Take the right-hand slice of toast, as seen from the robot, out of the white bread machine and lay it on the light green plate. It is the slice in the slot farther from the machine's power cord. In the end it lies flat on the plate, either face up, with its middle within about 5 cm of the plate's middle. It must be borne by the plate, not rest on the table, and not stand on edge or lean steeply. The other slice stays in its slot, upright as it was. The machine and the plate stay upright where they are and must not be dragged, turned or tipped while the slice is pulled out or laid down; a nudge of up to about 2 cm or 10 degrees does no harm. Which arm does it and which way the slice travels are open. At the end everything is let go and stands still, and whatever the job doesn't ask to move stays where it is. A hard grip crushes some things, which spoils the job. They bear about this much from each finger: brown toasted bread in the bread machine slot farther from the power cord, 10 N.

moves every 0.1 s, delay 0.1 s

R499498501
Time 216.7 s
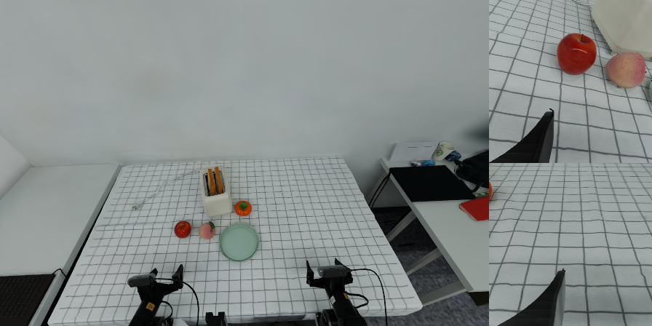C546 R566707322495542591600497507100 L424704316509541591597474502100

R496493502501498501500
R492485505502496501500
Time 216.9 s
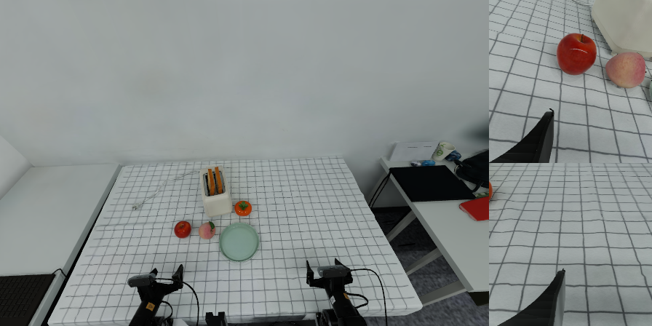C546 R566707322495542591600498507100 L424704316509541591597474502100

R488474509504494502500
R483463513506492502500
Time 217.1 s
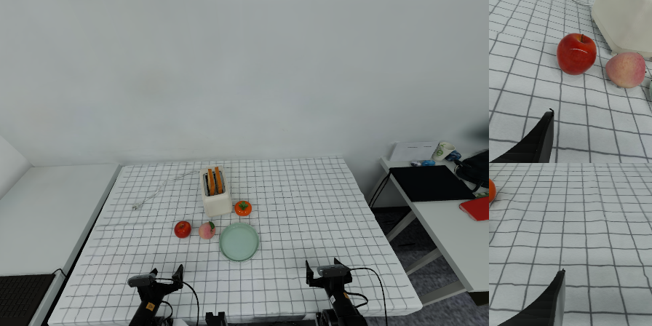C546 R564705322493542590600499509100 L424704316509541591597474502100

R478455517508490503500
R474449521509489504500
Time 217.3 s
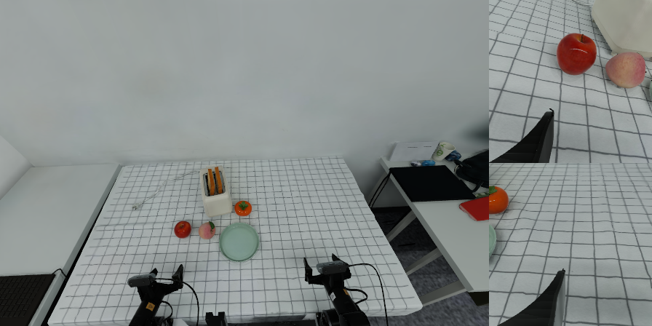C546 R562700324488540591599500514100 L424704316509541591597474502100

R471444526510488505500
R468439531511489506500
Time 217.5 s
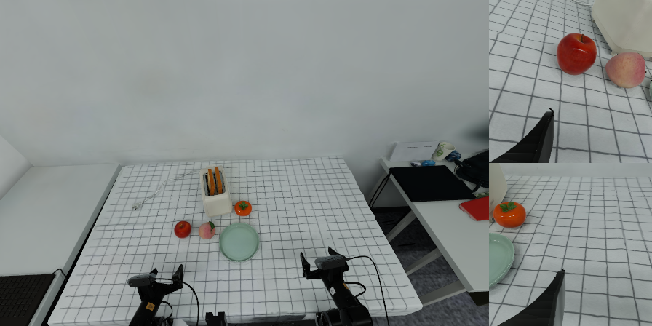C546 R557692327480536591598502520100 L424704316509541591597474502100

R466437535511489506500
R463436540511490507500
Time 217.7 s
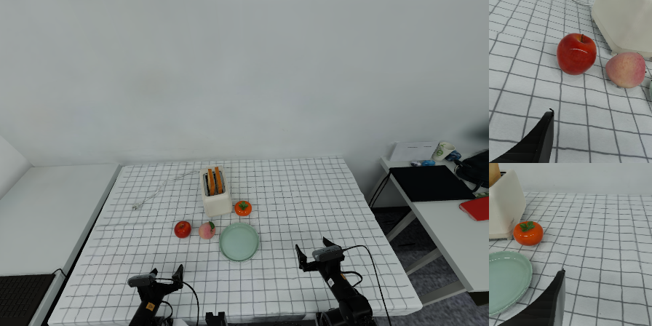C546 R552683332473530591596504527100 L424704316509541591597474502100

R460438544511491507500
R457442548511493508500
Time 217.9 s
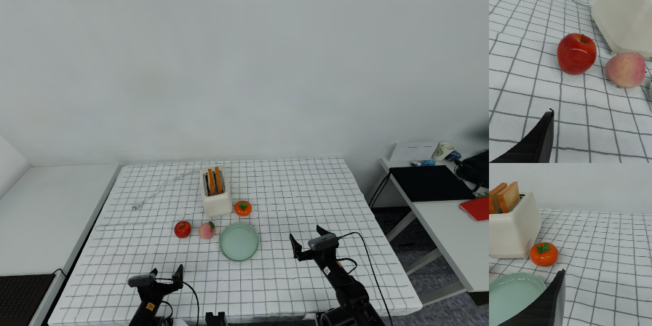C546 R545673338466525591594506533100 L424704316509541591597474502100

R454448551511495508500
R451455554510497507500
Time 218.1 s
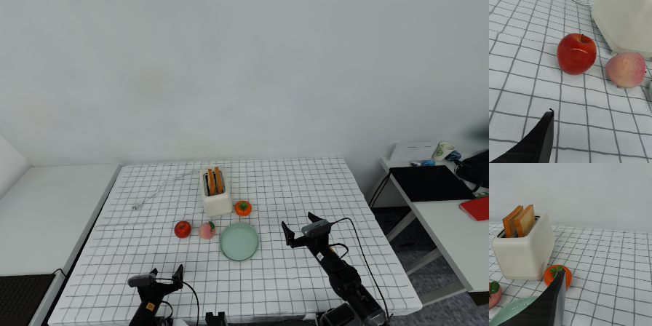C546 R538664346461519590592509538100 L424704316509541591597474502100

R448463555509499506500
R447472554508502505500
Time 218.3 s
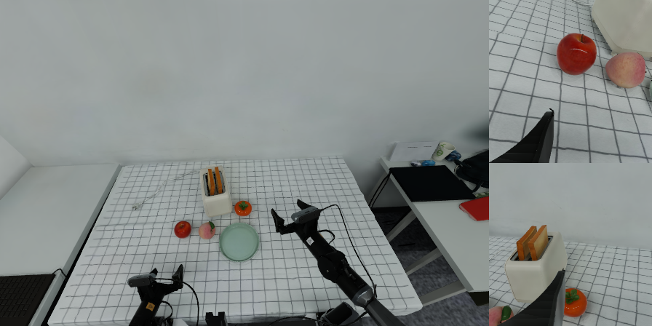C546 R529657354457513590590511541100 L424704316509541591597474502100

R445483552507503504500
R443494549506505502500
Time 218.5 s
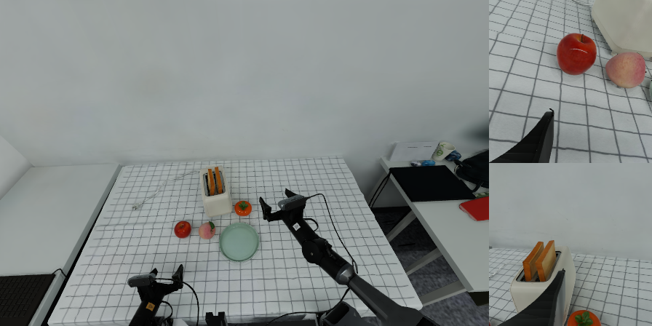C546 R519654364457510590590513541100 L424704316509541591597474502100

R443502544506506501500
R443512538505507499500
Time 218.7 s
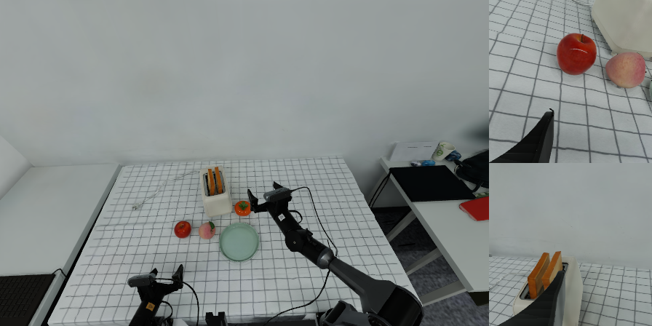C546 R508654371459507591591513540100 L424704316509541591597474502100

R445521531504508498500
R448527524503508497500
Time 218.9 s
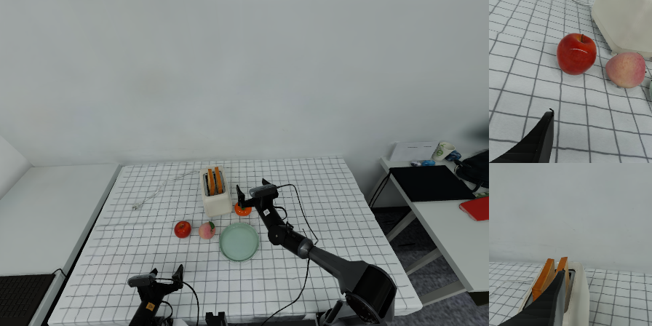C546 R498657377462506592592512537100 L424704316509541591597474502100

R452532518502509496500
R457534513502509495500
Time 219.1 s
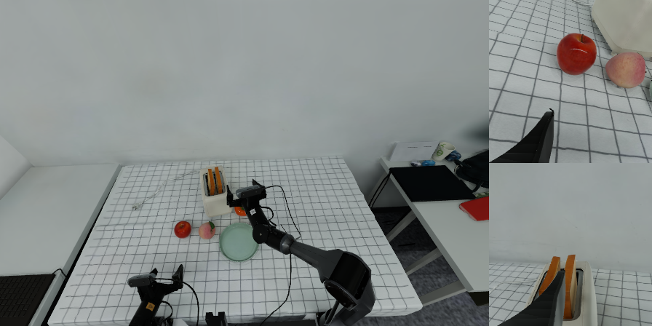C546 R489663381465506594594510534100 L424704316509541591597474502100

R462534507502508494500
R468533503501507494500
